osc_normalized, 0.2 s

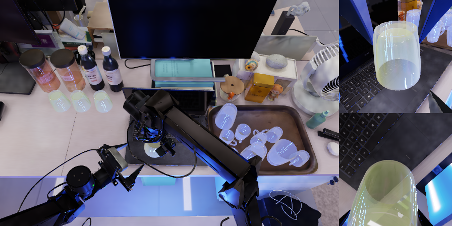R 291 -1 166, 12 2 -99, -75 -66 -10, 59. L 252 69 140, 66 -73 -19, -75 -64 -14, 85. Camera -4 -29 847, 51 -3 -86, -1 -100 2

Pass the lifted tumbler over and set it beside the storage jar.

[-0.009, 0.030, -0.006, 0.010, -0.002, -0.011, 0.59, -0.015, -0.022, 0.002, 0.001, -0.001, -0.007, -0.95]
